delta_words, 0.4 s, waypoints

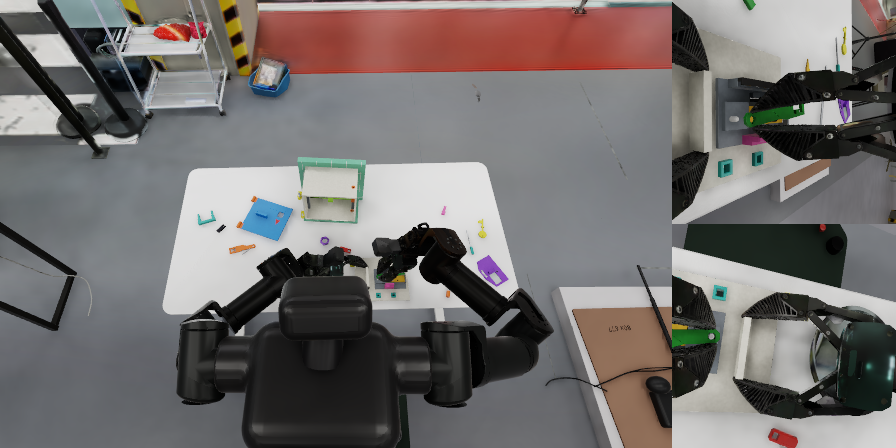R 137 1198 476, -41 91 -8, -17 1 98, 14. L 102 1243 482, 87 50 1, 1 0 -100, 70. Camera 1256, -1 87 49, 100 1 0

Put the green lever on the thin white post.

R down 14 tipaway 1 ccw 1 close 14 L right 0 tipaway 0 close 41
